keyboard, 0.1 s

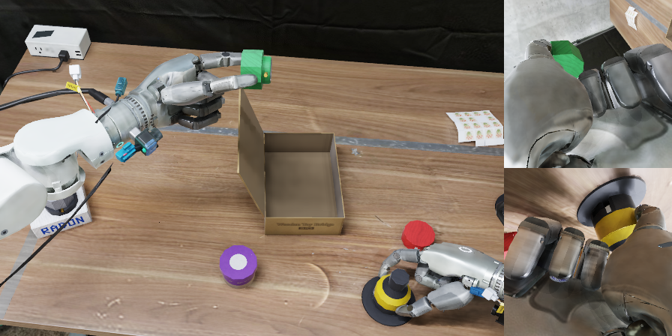R 245 817 352, -59 79 -16, 27 1 -96, 53, tips -47 -134 234, -45 -200 235, -13 -144 130, 6 -146 130, 25 -150 123. L 0 487 528, 99 -4 -9, 10 44 89, 48, tips -40 135 237, -40 193 237, -12 143 138, 9 144 134, 28 149 125. Camera 849, 0 80 60, 100 0 0

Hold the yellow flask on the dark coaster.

R> r3 x42 L> x48
